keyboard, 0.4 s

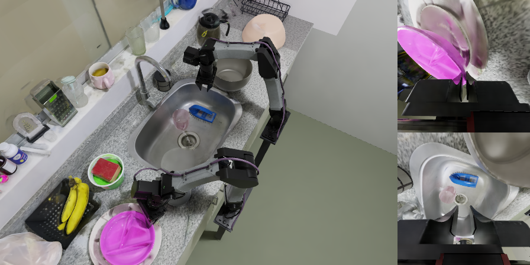R 30 962 824, 3 97 25, 97 4 -26, 30. L -187 1006 192, -47 84 -27, 67 54 51, 6. Camera 1223, 0 86 51, 100 0 0

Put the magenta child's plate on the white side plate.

L> f2 s1 x6
